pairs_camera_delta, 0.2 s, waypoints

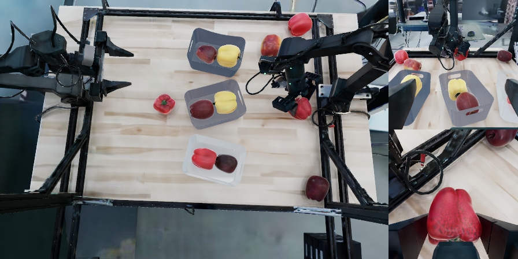R 365 -75 921, 34 69 64, -75 61 -27, 59. L -182 -167 733, 99 6 15, -3 98 -21, 80. Camera 959, 0 -21 -98

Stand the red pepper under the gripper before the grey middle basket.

R: position x=+0 y=-3 z=-12 rotation rx=-0.1 ry=-0.2 rz=+0.0 grip=-41 | L: position x=+2 y=+1 z=+3 rotation rx=+0.1 ry=-0.8 rz=+0.2 grip=+1
